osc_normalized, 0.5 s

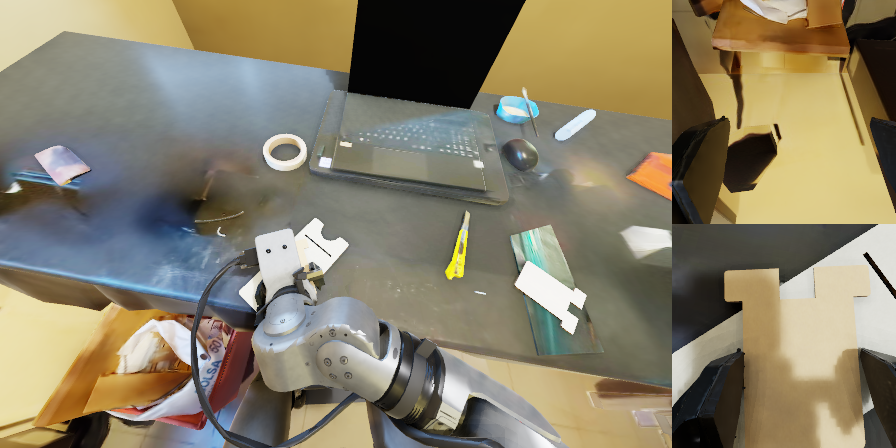R 243 59 15, 57 15 -81, 26 -96 1, 64. L 95 463 39, 6 33 -94, -98 20 0, 78. Camera 153 3 381, 45 -6 -89, -4 -100 5

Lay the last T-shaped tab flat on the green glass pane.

[0.003, -0.041, 0.184, 0.002, -0.009, 0.006, -0.33, 0.000, 0.000, 0.000, 0.000, 0.000, 0.000, -1.00]
